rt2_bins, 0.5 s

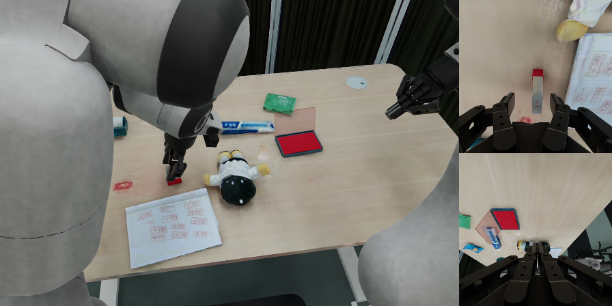R 460 -398 192, -10 70 -71, -99 -14 0, 2. L 437 165 55, -4 35 -94, -98 -20 -3, 51. Camera -138 40 740, 67 -4 -74, -7 -100 -1

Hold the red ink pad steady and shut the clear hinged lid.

0 128 128 128 128 128 128 254 142 105 155 122 127 127 116
